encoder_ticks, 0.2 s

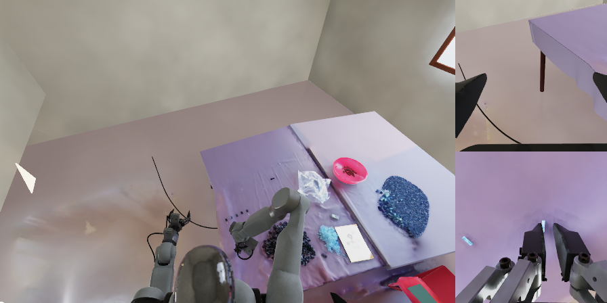R joints 40 72 -119 107 -62 30 -19, 336 -120 11, -1 0 -100, -83 56 1, 13. L joints 76 -80 -32 -115 -5 24 6, 539 230 172, 95 -11 -29, -12 -99 -2, 98. Camera -84 -57 1348, 68 0 -73, -3 -100 -2
2502,2867,689,3261,1339,2385,1832,13,2911,1134,1688,743,1986,2324,2117,98

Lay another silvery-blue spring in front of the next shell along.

2499,2870,685,3258,1338,2379,1828,0,2911,1134,1688,743,1986,2324,2117,98
